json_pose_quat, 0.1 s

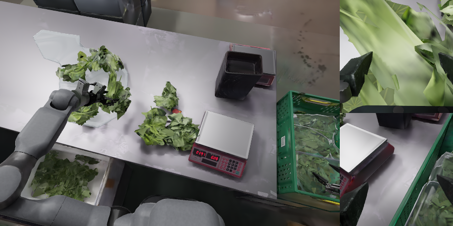R 300 -577 288, 70 39 -59, 48 -88 -2, 88. L 587 410 211, 59 -33 -74, -48 -88 1, 82. Camera 103 37 1076, 43 5 -90, 12 -99 0
{"right": {"position": [0.300, -0.577, 0.288], "rotation": [0.120, -0.867, -0.214, -0.434], "gripper": 0.088}, "left": {"position": [0.587, 0.410, 0.211], "rotation": [0.092, 0.904, -0.230, 0.348], "gripper": 0.082}}

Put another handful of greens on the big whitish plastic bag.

{"left": {"position": [0.589, 0.446, 0.225], "rotation": [0.076, 0.912, -0.201, 0.350], "gripper": 0.075}}
